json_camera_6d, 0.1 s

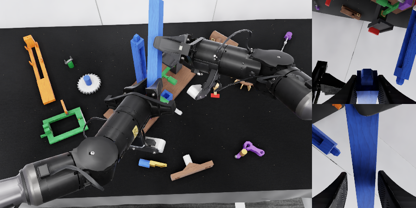R 19 -123 541, -87 -32 37, -42 9 -90, 34. L -7 -39 553, 38 -60 71, -91 -9 41, 23. Camera 704, -2 -47 -88
{"right": {"position": [0.019, -0.123, 0.541], "rotation": [-0.255, 0.944, 0.212, -0.418, 0.090, -0.904], "gripper": 0.034}, "left": {"position": [-0.007, -0.039, 0.553], "rotation": [0.184, 0.799, 0.573, -0.908, -0.086, 0.411], "gripper": 0.023}}

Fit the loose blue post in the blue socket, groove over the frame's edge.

{"right": {"position": [0.011, -0.126, 0.542], "rotation": [-0.255, 0.940, 0.225, -0.419, 0.103, -0.902], "gripper": 0.034}, "left": {"position": [-0.007, -0.039, 0.552], "rotation": [0.184, 0.799, 0.573, -0.907, -0.086, 0.411], "gripper": 0.000}}
